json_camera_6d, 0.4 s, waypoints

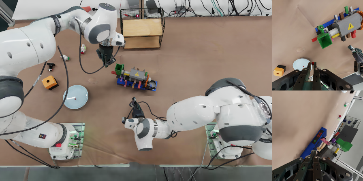R -13 59 1007, -20 -71 67, -53 -50 -68, 0. L -182 -154 894, -20 54 82, 79 58 -19, 8. Camera 1055, -2 -33 -94
{"right": {"position": [-0.013, 0.059, 1.007], "rotation": [-0.823, 0.495, 0.279, -0.532, -0.499, -0.684], "gripper": 0.000}, "left": {"position": [-0.182, -0.154, 0.894], "rotation": [0.580, -0.607, 0.543, 0.790, 0.581, -0.195], "gripper": 0.008}}

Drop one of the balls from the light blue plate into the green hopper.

{"right": {"position": [-0.013, 0.059, 1.007], "rotation": [-0.823, 0.494, 0.281, -0.533, -0.499, -0.684], "gripper": 0.000}, "left": {"position": [-0.119, -0.161, 0.911], "rotation": [0.613, -0.559, 0.558, 0.760, 0.611, -0.223], "gripper": 0.000}}
